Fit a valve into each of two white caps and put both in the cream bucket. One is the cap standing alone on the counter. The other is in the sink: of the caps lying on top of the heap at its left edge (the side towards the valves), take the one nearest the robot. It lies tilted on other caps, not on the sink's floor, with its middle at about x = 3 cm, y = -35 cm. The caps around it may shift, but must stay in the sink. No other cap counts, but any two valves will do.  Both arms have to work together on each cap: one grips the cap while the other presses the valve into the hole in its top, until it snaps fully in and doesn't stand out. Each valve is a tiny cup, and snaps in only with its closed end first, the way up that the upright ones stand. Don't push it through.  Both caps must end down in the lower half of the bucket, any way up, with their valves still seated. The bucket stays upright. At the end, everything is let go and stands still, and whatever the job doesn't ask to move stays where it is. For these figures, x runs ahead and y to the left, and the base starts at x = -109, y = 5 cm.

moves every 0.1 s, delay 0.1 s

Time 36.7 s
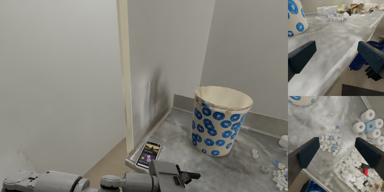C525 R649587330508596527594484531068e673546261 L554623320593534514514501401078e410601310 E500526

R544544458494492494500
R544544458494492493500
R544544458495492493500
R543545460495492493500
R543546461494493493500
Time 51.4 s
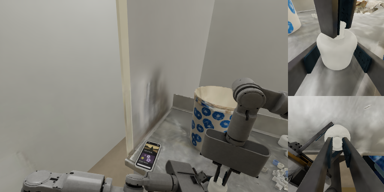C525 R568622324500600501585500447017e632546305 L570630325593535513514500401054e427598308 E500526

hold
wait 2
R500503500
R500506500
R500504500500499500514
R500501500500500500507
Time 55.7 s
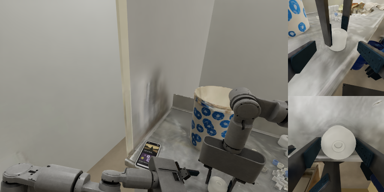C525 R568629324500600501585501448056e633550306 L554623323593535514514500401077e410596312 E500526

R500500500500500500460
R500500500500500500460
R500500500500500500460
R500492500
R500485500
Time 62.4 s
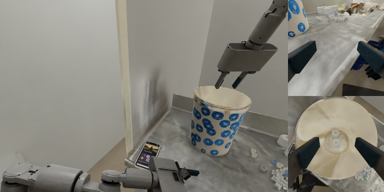C525 R590555385497591540600500506068e613517300 L554623323593535514514500401077e410596312 E500526

hold
hold
hold
hold
hold
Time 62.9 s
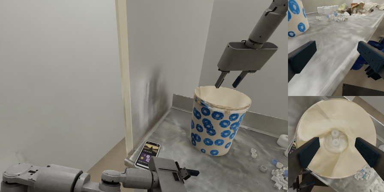C525 R589555385497591540600500506068e613517300 L554623323593535514514500401077e410596312 E500526

hold
hold
hold
hold
hold
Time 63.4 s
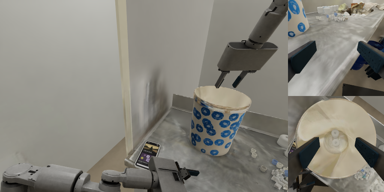C525 R589555385497591540600500506068e613517300 L554623323593535514514500401077e410596312 E500526

hold
hold
hold
hold
hold
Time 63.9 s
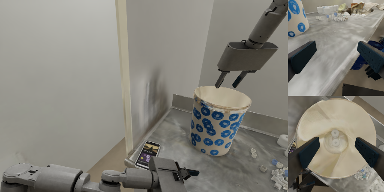C525 R589555385497591540600500506068e613517300 L554623323593535514514500401077e410596312 E500526

done
